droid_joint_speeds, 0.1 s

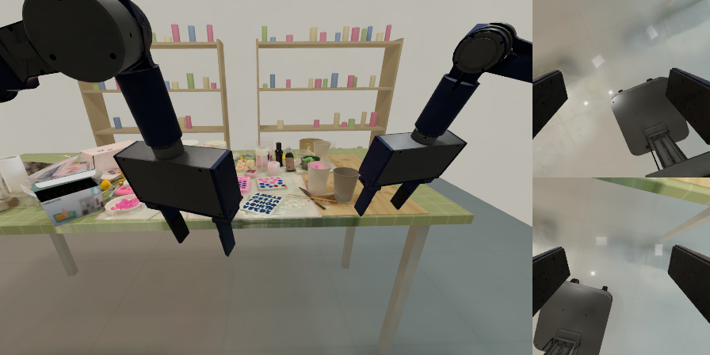R joints 33 67 -1 -68 103 94 31, 544 -244 152, 36 9 -93, 26 -96 1, 86. L joints -48 84 -3 -81 -123 95 -60, 426 108 154, 24 -9 -97, -35 -94 0, 86. Torso joints 369. Base. Head 0 23. Camera 103 0 403, 92 0 -39, 0 -100 -1

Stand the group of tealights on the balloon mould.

[0.00, 0.00, 0.00, 0.00, 0.00, 0.00, 0.00, 0.00, 0.00, 0.00, 0.00, 0.00, 0.00, 0.00, 0.00, 0.00, 0.000, 0.020, 0.001, 0.00, 0.00, 0.00]
